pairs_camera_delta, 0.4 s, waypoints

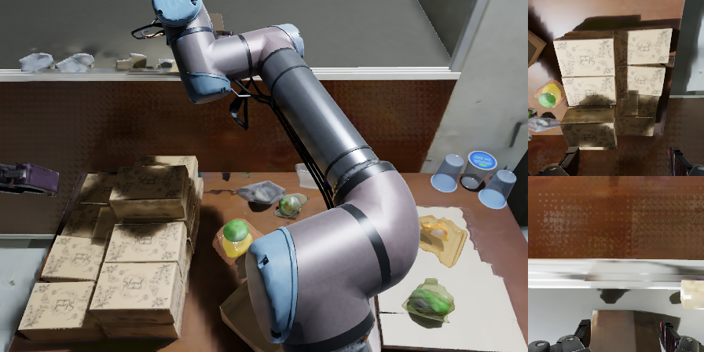R -134 -297 937, 2 -7 100, -100 0 2, 72. L -348 19 581, 4 22 98, -100 -1 4, 88. Camera 862, -1 -68 -74

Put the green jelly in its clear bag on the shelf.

R: position x=+25 y=+34 z=-37 rotation rx=-4.6 ry=-15.8 rz=-20.2 grip=+1
